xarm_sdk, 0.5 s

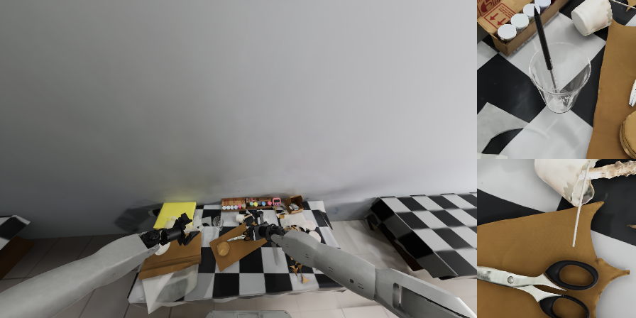R 501 -32 134, 44 47 -76, 38 -87 -31, 84. L 474 299 229, 54 -61 -58, -75 -66 -1, 79. Base. Camera 156 60 973, 77 0 -64, 0 -100 0
right.set_servo_cartesian([501.2, -31.9, 134.0, -157.6, -34.5, 10.7])
right.set_gripper_position(791)
left.set_servo_cartesian([473.7, 298.8, 229.0, -179.3, -54.3, -49.2])
left.set_gripper_position(746)
base.move(0.0, 0.0, 0.0)

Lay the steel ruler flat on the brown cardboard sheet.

right.set_servo_cartesian([486.8, -92.3, 129.4, -167.3, -19.1, 8.3])
right.set_gripper_position(802)
left.set_servo_cartesian([473.7, 298.9, 229.0, -179.4, -54.3, -49.1])
left.set_gripper_position(754)
